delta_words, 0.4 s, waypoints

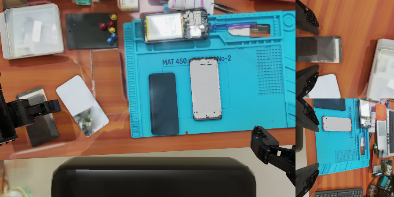R 271 559 -42, 0 91 42, 100 0 0, 82. L -282 703 -26, 0 100 0, 95 0 32, 81. Camera 703, 0 100 2, 100 0 0

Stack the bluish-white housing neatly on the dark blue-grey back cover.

R right 0 tipaway 0 L right 9 up 20 tipaway 0 open 1
